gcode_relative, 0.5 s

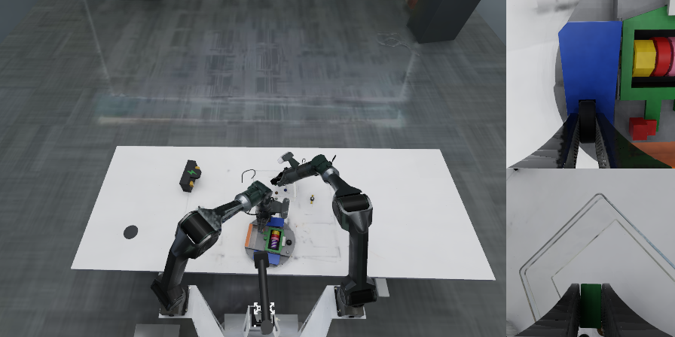R 447 -62 72, 8 73 -68, 71 -52 -48, 15. L 281 -20 64, -2 -10 -100, -98 19 1, 12. Camera -110 8 1059, 53 2 -85, 1 -100 -2

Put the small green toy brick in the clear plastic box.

T1 G91 G1 X0.4 Y-0.4 Z-0.3 A0.0 B-0.2 C-0.2 S31.9
T2 G91 G1 X0.0 Y-0.5 Z-1.0 A0.2 B-0.2 C0.2 S0.0
